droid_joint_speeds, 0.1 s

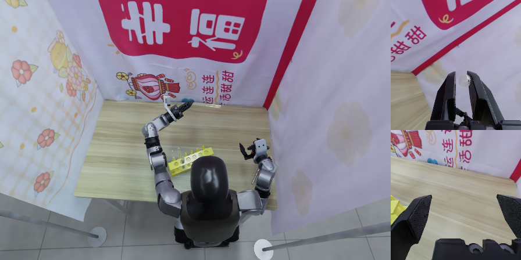R joints -13 -17 -34 -49 3 74 47, 298 -208 179, 91 27 -31, 28 -96 -2, 82. L joints -78 30 14 51 -69 67 -30, 435 56 324, 51 -84 20, -52 -12 85, 13. Camera -178 47 1137, 50 -1 -87, -3 -100 -1

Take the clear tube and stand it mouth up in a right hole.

[0.00, 0.00, 0.00, 0.00, 0.00, 0.00, 0.00, 0.00, 0.04, -0.13, 0.14, -0.01, -0.10, -0.15, 0.15, 1.00]
